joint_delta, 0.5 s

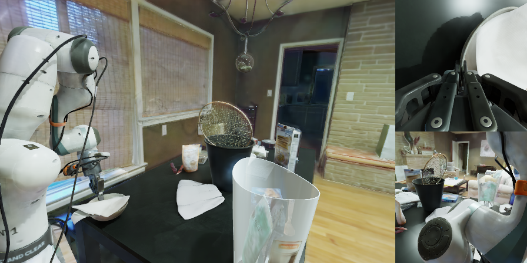R joints 25 19 27 -140 -36 128 78, 268 265 52, 3 -47 -88, 8 -88 47, 5. Camera 9 -604 547, 70 68 -21, 70 -71 2

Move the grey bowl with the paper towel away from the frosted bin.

R500502498501489500507495
